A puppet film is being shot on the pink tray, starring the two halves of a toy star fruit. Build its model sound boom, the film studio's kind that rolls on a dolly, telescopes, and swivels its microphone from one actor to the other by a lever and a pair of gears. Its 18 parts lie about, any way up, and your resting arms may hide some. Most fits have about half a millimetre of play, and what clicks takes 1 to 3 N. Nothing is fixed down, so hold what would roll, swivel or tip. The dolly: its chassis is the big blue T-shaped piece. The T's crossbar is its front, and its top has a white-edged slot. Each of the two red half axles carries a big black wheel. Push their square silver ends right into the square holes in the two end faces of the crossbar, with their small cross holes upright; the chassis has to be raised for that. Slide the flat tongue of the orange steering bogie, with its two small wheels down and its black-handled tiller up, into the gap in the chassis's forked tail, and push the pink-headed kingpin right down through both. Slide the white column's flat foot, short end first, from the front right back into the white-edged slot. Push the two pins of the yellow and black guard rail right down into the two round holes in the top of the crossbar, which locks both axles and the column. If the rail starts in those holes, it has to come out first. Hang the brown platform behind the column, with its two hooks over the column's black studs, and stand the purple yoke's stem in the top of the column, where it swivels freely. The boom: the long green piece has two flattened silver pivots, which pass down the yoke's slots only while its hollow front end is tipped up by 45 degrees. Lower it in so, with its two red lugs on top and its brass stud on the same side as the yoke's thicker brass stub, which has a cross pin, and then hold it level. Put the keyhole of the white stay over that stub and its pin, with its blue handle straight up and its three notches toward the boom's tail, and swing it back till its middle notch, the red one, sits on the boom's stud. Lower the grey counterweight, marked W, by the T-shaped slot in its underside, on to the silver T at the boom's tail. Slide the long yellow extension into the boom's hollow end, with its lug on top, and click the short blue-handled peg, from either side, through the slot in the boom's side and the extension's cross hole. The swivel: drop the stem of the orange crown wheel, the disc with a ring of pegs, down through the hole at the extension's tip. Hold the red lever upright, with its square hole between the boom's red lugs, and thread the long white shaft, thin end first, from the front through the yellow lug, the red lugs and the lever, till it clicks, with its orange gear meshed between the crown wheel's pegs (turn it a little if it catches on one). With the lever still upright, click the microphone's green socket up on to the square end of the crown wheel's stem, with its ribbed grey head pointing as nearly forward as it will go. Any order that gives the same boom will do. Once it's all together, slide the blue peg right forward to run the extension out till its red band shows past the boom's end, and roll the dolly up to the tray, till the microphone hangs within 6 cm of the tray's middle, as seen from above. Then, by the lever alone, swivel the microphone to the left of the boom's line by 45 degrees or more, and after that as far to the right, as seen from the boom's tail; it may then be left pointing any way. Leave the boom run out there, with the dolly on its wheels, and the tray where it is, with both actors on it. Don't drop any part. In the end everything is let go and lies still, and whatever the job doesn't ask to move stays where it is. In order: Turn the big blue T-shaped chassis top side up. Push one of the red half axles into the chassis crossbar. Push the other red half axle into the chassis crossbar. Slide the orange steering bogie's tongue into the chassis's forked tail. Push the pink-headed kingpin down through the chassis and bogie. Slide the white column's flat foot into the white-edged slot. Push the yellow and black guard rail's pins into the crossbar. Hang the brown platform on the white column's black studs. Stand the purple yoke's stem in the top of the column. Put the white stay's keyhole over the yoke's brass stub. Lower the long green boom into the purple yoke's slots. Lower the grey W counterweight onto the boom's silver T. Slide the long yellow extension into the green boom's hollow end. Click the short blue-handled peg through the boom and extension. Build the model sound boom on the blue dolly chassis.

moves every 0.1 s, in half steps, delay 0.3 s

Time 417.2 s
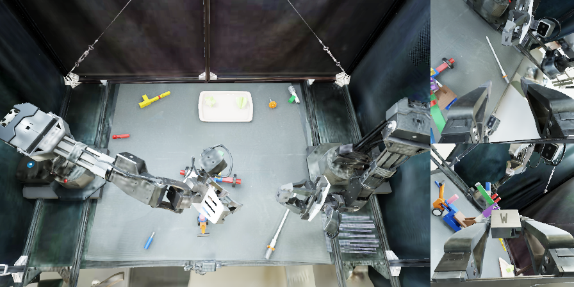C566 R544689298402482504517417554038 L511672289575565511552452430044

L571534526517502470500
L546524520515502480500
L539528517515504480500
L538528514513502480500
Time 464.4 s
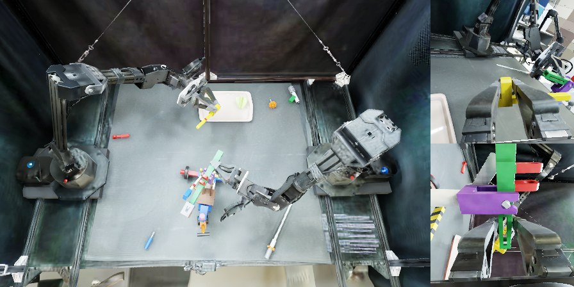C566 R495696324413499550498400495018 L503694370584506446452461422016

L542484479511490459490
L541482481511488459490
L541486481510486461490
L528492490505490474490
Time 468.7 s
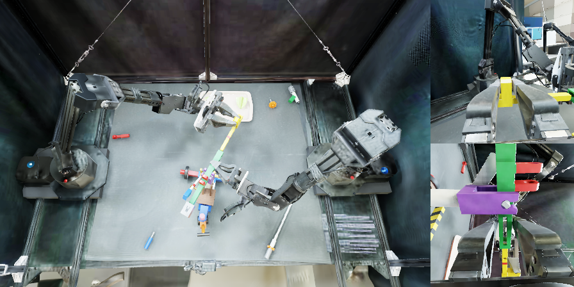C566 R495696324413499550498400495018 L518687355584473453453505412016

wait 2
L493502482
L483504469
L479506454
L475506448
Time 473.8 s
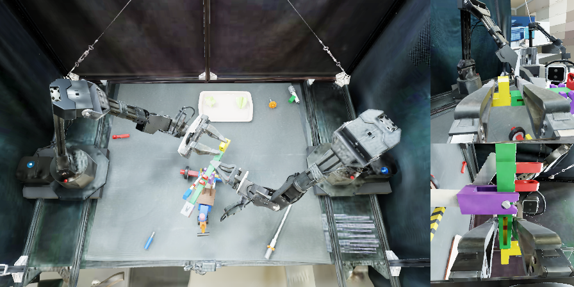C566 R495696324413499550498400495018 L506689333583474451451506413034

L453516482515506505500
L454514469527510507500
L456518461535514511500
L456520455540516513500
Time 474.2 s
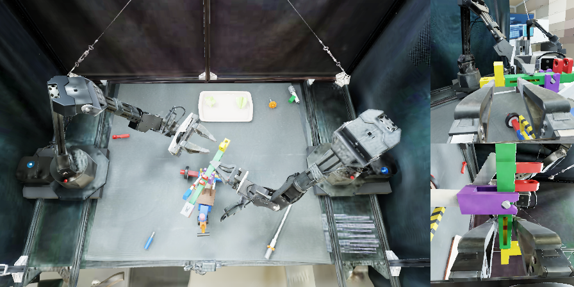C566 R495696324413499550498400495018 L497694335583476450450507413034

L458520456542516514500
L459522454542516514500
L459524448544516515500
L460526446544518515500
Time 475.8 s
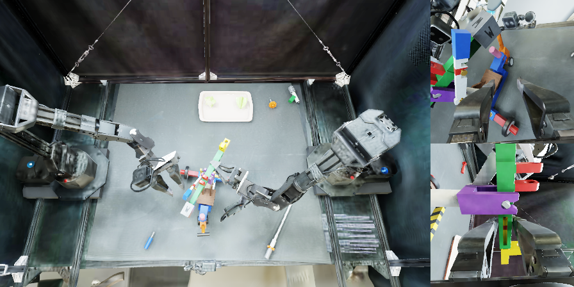C566 R495696324413499550498400495018 L470711303553561441415544469034

L476514455544518508500
L478512456545518506500
L479514454545520506500
L479516454544520508500
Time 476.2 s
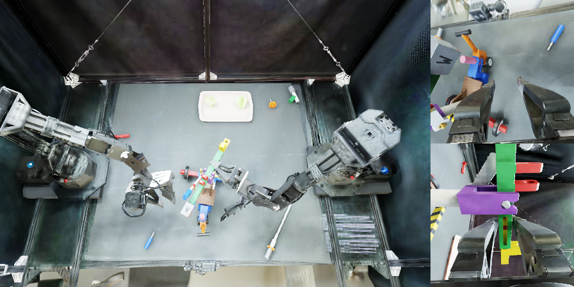C566 R495696324413499550498400495018 L463716295541577452409540486034

L478518456544520510500
L479518454544520510500
L479518454544520510500
L478520451542520509500
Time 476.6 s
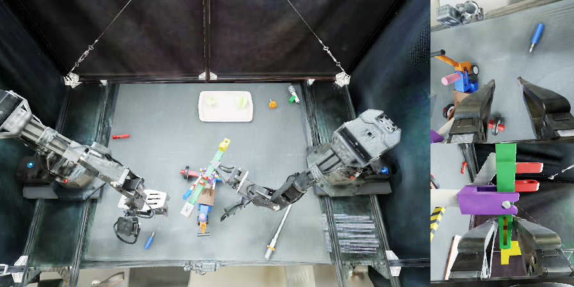C566 R495696324413499550498400495018 L456720286529591472406532508034

L478520449542518509500
L476520450542518509500
L480516450540516509500
L489510465526512505500
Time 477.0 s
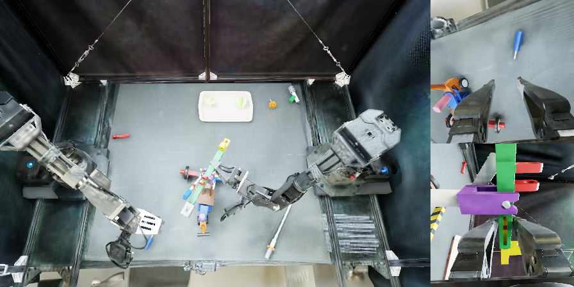C566 R495696324413499550498400495018 L450724278518598493405519525034

L492508468520508504500
L496508474518506503500
L492508473520506504500
L494506473516506503500
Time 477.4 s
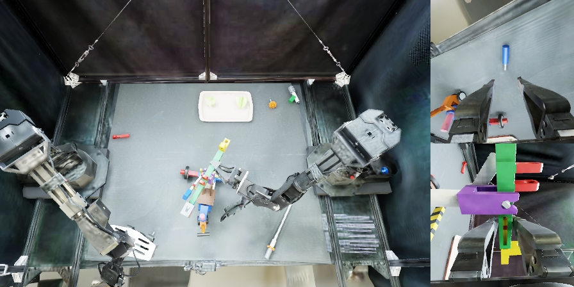C566 R495696324413499550498400495018 L445727272512599512407507537034

L499508478509504499500
L503508482
L503508484
L503508484
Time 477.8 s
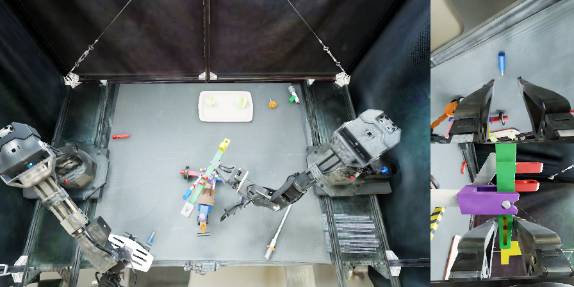C566 R495696324413499550498400495018 L443729268509597523408499540034

L503508482
L505506485
L507502490
L508498491
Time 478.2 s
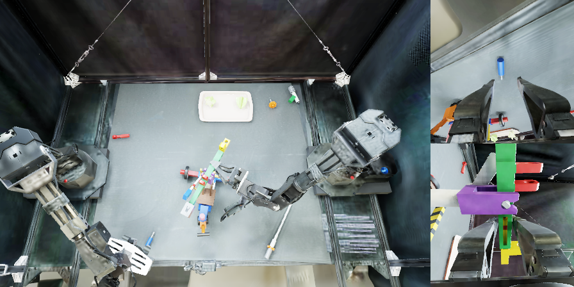C566 R495696324413499550498400495018 L442731266508597525409497540034

L510496491
L508496491
L507498494
L506498496
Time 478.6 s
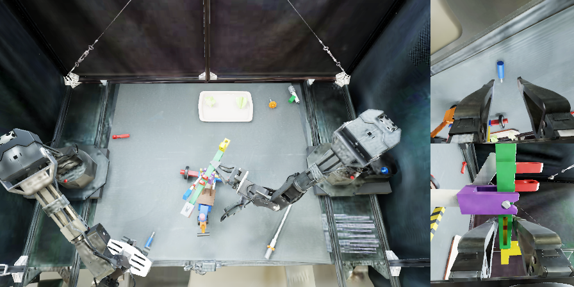C566 R495696324413499550498400495018 L441732266508597525409498541034

hold
hold
hold
hold
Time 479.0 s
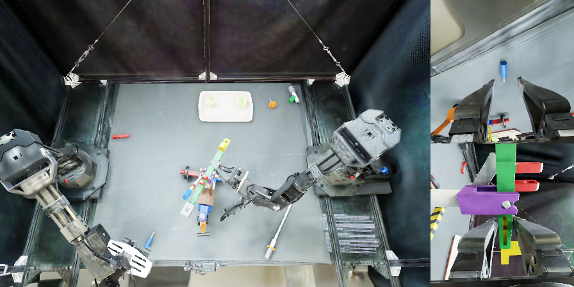C566 R495696324413499550498400495018 L442731265510597524409499541034

L505518504
L504534506500496500500
L505532509
L502534516
L503530519
L500530520
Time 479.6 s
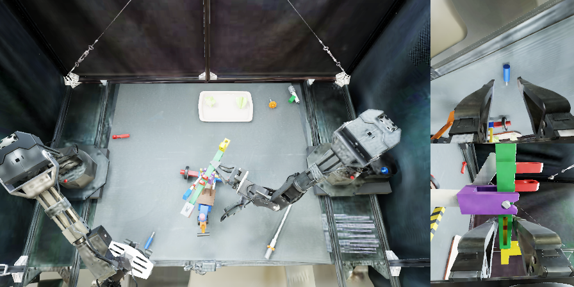C566 R495696324413499550498400495018 L443734264511597523409500540034

L499522517
L500520515
L501520518
L501522518
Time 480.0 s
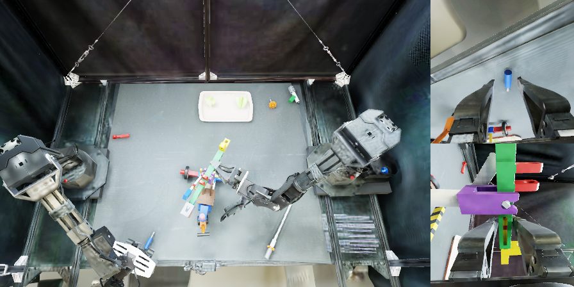C566 R495696324413499550498400495018 L444738264511597523408501540034

L501520518
L498522519
L499516517
L498510514
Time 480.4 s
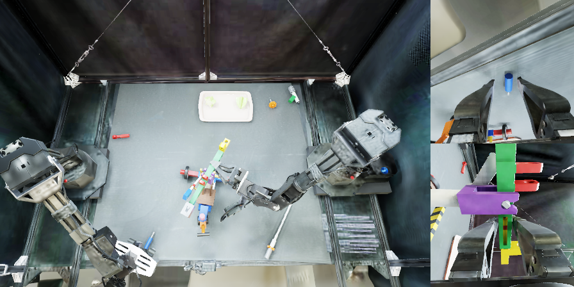C566 R495696324413499550498400495018 L444740265511597523408501540034

L497508516
L496506514
L497504512
L499502508
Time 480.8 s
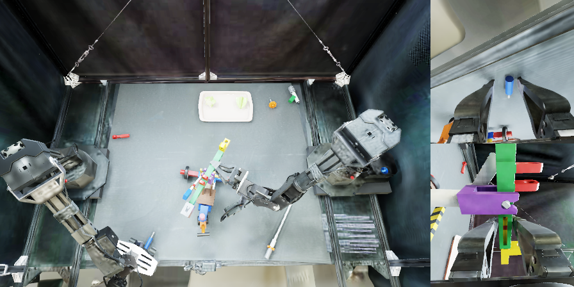C566 R495696324413499550498400495018 L444742265511597523408501540034

L501502509
L501502509
L499502506
L499502506
L501502507
L499502506
L501502507
L499502508
L501502507
L499502506
L497502512501498503500
L495502517500496504500
L495502515
L496502514
L497502507
L496502505
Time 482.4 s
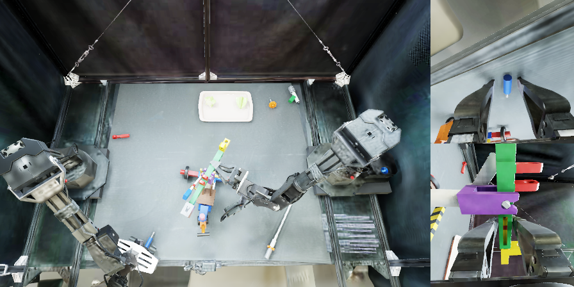C566 R495696324413499550498400495018 L444742267510597523408500539034

L498502506
L498502506
L498502504
L497502503
L498502504
hold
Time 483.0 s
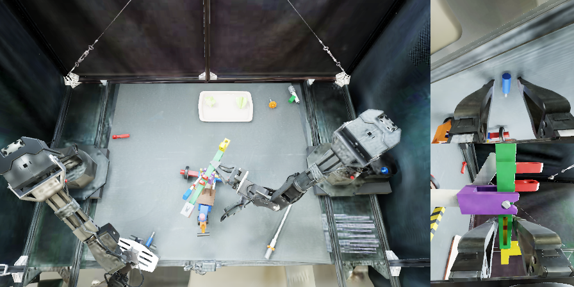C566 R495696324413499550498400495018 L444743268509597523408500538034

hold
L498502504
L498502504
L498502504
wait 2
L499500502500500500467
L498502504500500500467
L500502500500500500480
L499500497500502500490
L499502497500502500490
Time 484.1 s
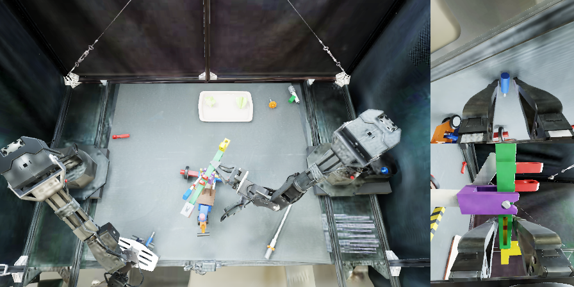C566 R495696324413499550498400495018 L444743268508597523407499538017

L500502500500500500490
L501488498
L501476498
L499466497
L501456492
L506462487495502496490
L506472485495502496490
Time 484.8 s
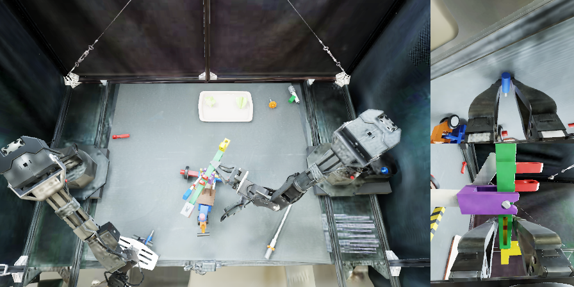C566 R495696324413499550498400495018 L443742270507597525407497538012

L507478483495502496490
L507480483495502496490
L508480482495502496490
L508480482493502495490
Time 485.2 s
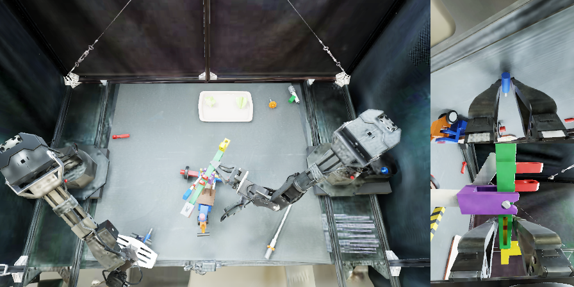C566 R495696324413499550498400495018 L442740271506596526407496537012

L506484485495502496490
L502492490
L501494492
L498496495
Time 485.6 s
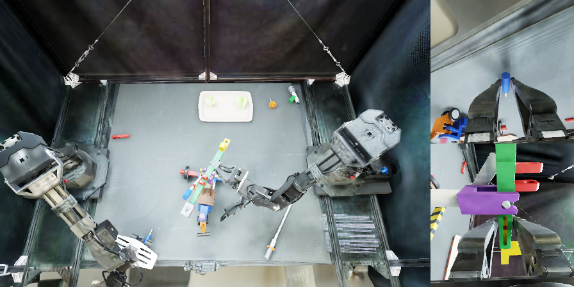C566 R495696324413499550498400495018 L443738270507597525407497538012

hold
hold
hold
hold
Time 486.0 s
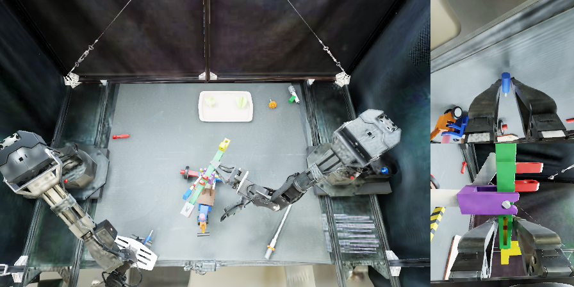C566 R495696324413499550498400495018 L444737269508597524407499538012

hold
L503484503
L507470509
L512466514497490497490
L513472521496480494490
L518478525493466491490
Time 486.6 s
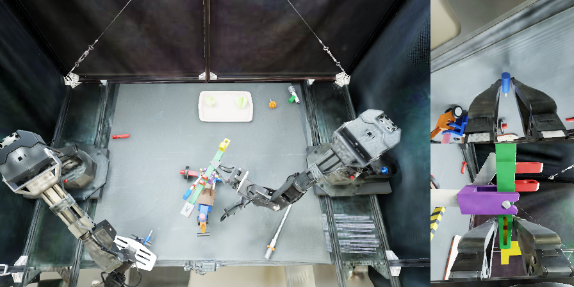C566 R495696324413499550498400495018 L443736269508597524408499538012

L515482526493458491490
L514486528493454491490
L511488529493454491490
L510488528491454490490
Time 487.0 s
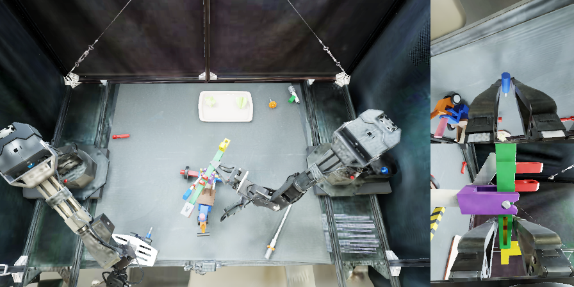C566 R495696324413499550498400495018 L445730270510597521404504527012

L509490530492456492490
L510490528492456492490
L511492529493454491490
L511490529491454490490
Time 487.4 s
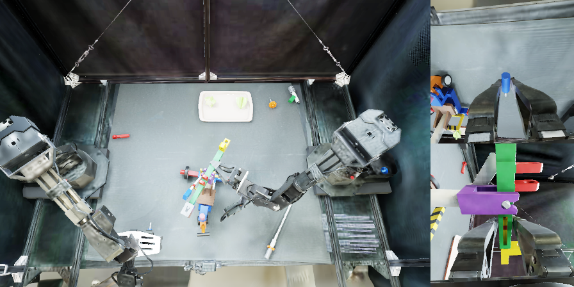C566 R495696324413499550498400495018 L447727273511597519401511502012

L511492529491456492490
L511492529492456492490
L511494531492454492490
L510492528492454492490
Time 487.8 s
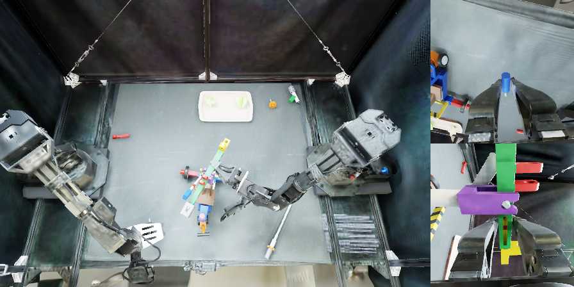C566 R495696324413499550498400495018 L449724276513598516406517472012

L511492531492454492490
L511492529491456492490
L510492528491456492490
L510492528491454492490
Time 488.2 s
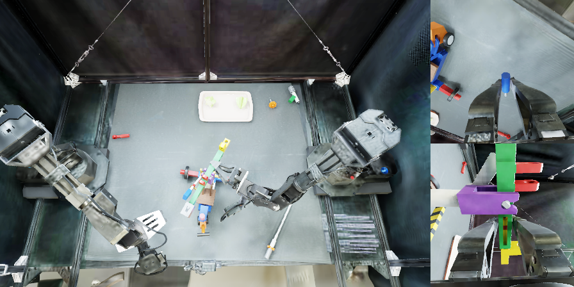C566 R495696324413499550498400495018 L451721280515598514418520446012

L510494528492454492490
L511494529492456492490
L511494529492456492490
L513494530491454492490
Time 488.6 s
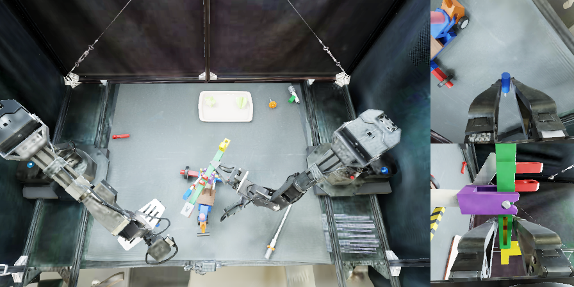C566 R495696324413499550498400495018 L452718282517598512434521427012

L511494529490456493490
L513494530490456493490
L511496531492456494490
L513496530490454493490
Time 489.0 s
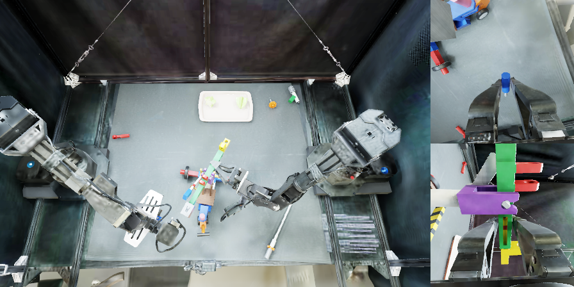C566 R495696324413499550498400495018 L455715286520597510461518410012

L511496529490456493490
L511496529490456493490
L511496529490456493490
L511498529492458494490
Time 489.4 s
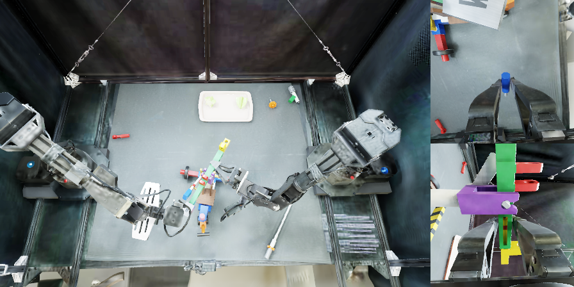C566 R495696324413499550498400495018 L457713289523597509487512402012

L510500526493464495490
L509500524494470498490
L508502523494472498490
L508502523494470498490
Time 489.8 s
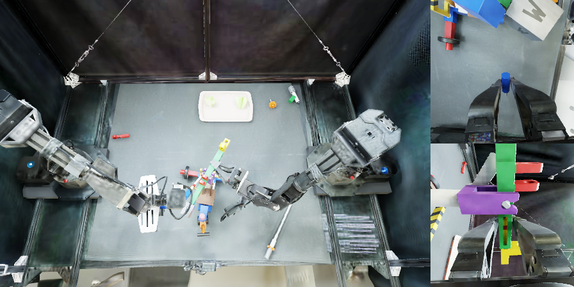C566 R495696324413499550498400495018 L459710292525596508513505401012

L509500524495470496490
L507504520496480498490
L504508515500490500490
L502510512
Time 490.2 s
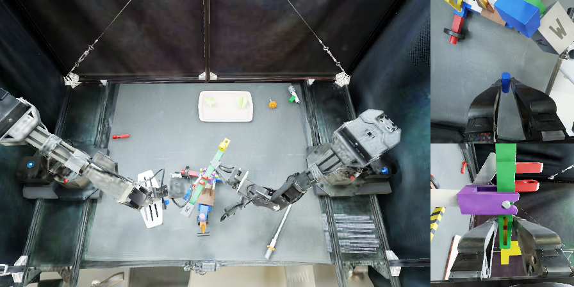C566 R495696324413499550498400495018 L460709294527596508531499405012

L501512509
L501512509
L501512509
L501512509
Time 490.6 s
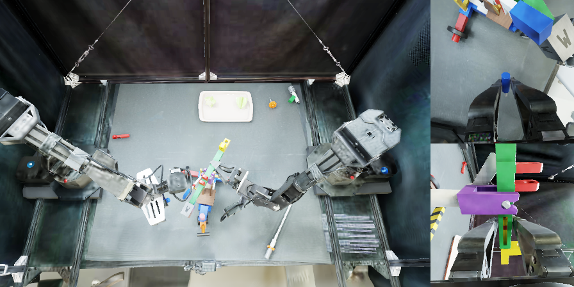C566 R495696324413499550498400495018 L461708295527596508536497407012

L499510506
L500508504
L500504500
hold
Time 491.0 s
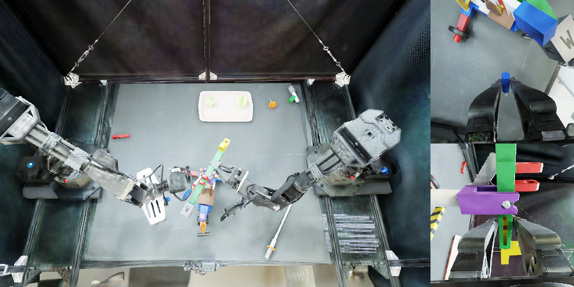C566 R495696324413499550498400495018 L461709296527596509537498407012

hold
hold
hold
L506496507495484496490
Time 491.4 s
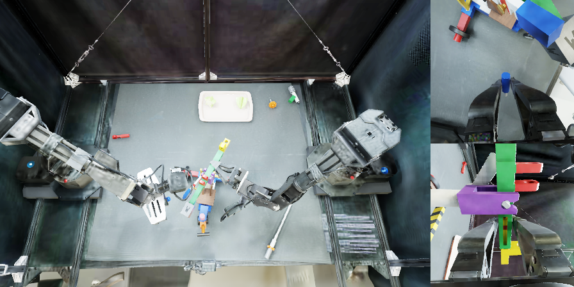C566 R495696324413499550498400495018 L461709296527596509537499407012

L509492515490468493490
L513488521488460493490
L512484523486458492490
L513482521487458490490
L513480521487458490490
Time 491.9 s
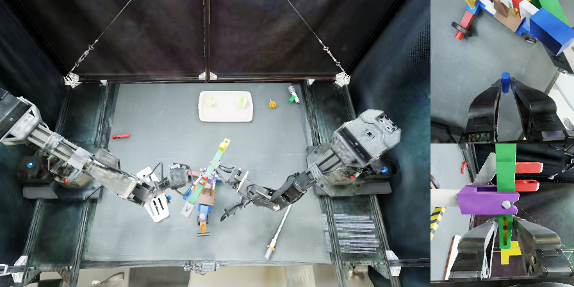C566 R495696324413499550498400495018 L462710298527596509548495412012

L514480519487460490490
L513480521487460490490
L513480521485458489490
L513480521485458489490
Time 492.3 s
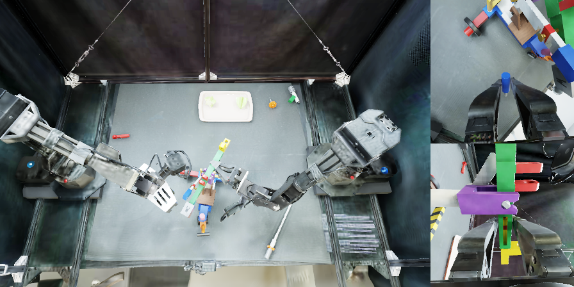C566 R495696324413499550498400495018 L464708301528595510567488427012

L514482523486458492490
L512484523486460492490
L515482522486458492490
L514482519485458489490
